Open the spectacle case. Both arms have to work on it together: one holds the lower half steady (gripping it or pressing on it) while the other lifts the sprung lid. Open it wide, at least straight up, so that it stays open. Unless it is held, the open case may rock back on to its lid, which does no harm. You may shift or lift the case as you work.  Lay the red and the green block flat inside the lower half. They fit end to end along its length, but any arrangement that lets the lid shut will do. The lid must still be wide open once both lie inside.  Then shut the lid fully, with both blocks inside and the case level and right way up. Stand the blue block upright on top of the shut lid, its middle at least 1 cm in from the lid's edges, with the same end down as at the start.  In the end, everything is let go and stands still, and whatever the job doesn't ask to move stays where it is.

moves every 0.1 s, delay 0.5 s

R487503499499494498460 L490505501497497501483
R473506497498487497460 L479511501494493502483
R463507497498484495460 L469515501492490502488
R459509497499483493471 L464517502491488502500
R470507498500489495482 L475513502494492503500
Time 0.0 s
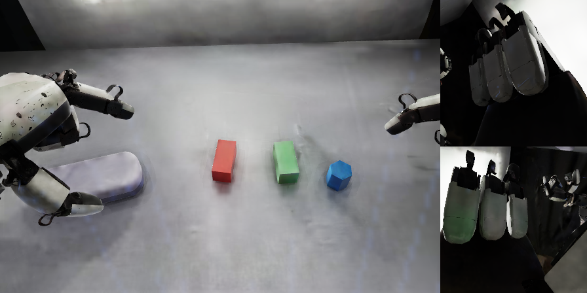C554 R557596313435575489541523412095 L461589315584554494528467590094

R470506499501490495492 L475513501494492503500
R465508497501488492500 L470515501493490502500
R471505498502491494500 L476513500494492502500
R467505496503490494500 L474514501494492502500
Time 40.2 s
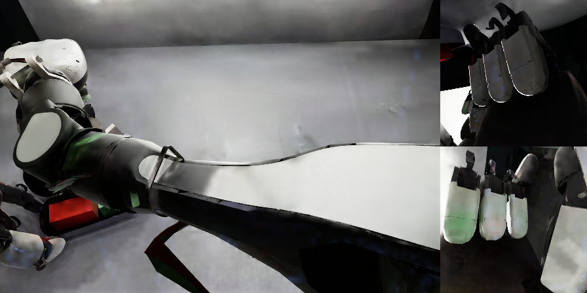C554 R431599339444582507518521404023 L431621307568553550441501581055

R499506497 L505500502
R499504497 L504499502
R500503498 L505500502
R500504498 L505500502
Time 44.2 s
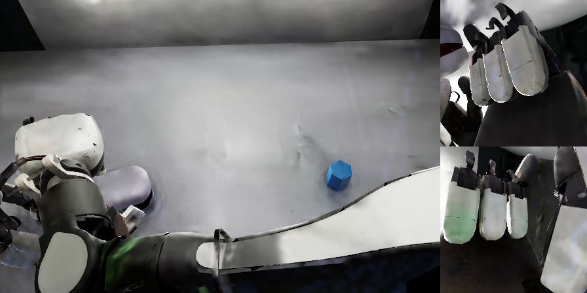C554 R438608315444583508518522404022 L431621307568553550441501580055

R528478513500484493535 L493495496499501502522
R538479519502484491535 L482489492499500504514
R545489517501486490527 L475484491499500507509
R547496513500487491516 L471481493499499508507
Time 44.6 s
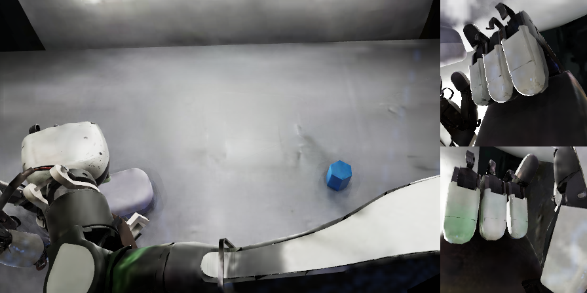C554 R439610314445583507520522404022 L431621307568553550441501580056

R535499508499491494510 L478483498501499506505
R535499507500491494507 L486487502502499504505
R538499506501488492505 L494492504503500502500
R533498505501489494505 L497494505
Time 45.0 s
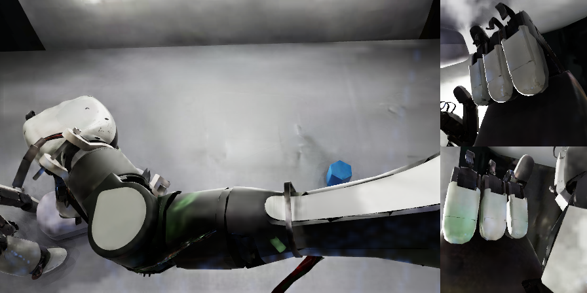C554 R447604316454589497543519412041 L430621304568556547442503581075

R536498508501491494505 L497495504
R539499508502489493500 L497494505
R537498506501490495500 L497494505
R539498507501490495500 L497494505
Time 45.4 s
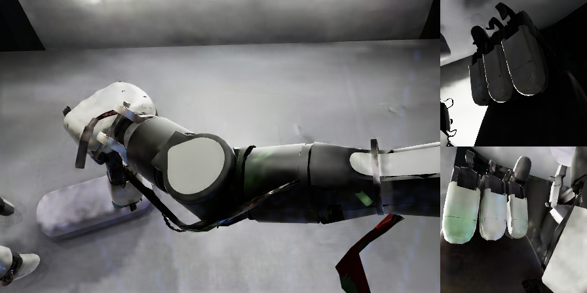C554 R460604317465593490558513420049 L424617302565561546441501581077

R542499508502489494500 L497494505
R542499507502489494500 L497495504
R543498508503489495500 L497496503
R543498507503489497500 L498497502
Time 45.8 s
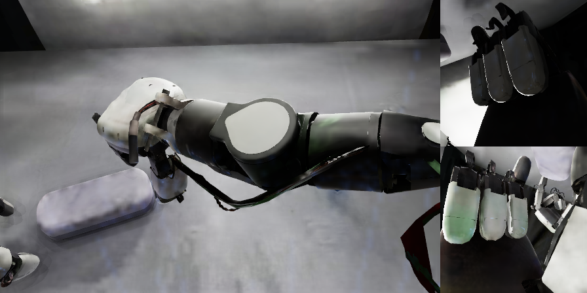C554 R473605318475596486571509430050 L424617301564561546441501581077

R542498504499491499500 L498497502
R529499503498495499500 L498497502
R532500505501494498500 L499498502
R535500505503491498500 L499498502
